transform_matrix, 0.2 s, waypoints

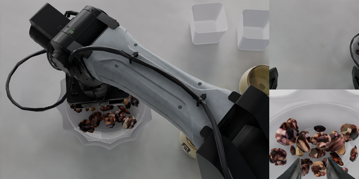R 290 73 50, -2 -1 -100, 11 -99 1, 35. L 273 328 306, 46 1 -89, 1 -100 -1, 98. Camera 63 11 772, 32 0 -95, 1 -100 0
right matrix: 0.994 0.111 -0.018 0.290 0.111 -0.994 -0.012 0.073 -0.019 0.010 -1.000 0.050; gripper: 0.035
left matrix: 0.889 0.006 0.457 0.273 0.003 -1.000 0.009 0.328 0.457 -0.007 -0.889 0.306; gripper: 0.098

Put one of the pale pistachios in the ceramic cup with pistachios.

right matrix: 0.995 0.102 -0.014 0.293 0.102 -0.995 -0.016 0.068 -0.015 0.015 -1.000 0.079; gripper: 0.017
